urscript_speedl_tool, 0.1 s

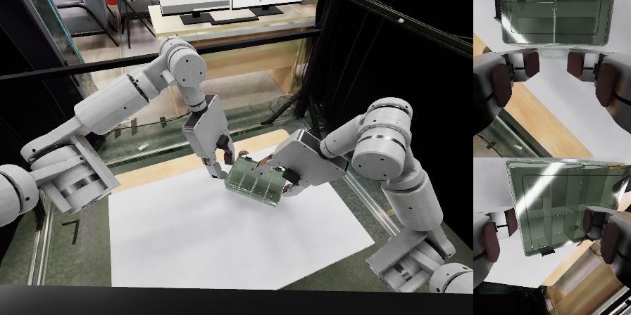R 123 652 432, -32 90 29, -82 -42 39, 101. L -27 672 495, 25 97 0, -39 9 -92, 40. Base. Head 0 50. Camera 737, 1 77 64, 100 -1 0

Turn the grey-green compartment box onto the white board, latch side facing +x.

speedl(in_tool([-0.050, -0.009, -0.008, -0.03, 0.04, -0.10]), a=5) # right
rq_move(0) # right
speedl(in_tool([0.015, -0.008, 0.003, 0.07, -0.01, -0.14]), a=5) # left
rq_move(157) # left
set_base([0.000, 0.000, 0.00])
set_head([0.00, 0.00])
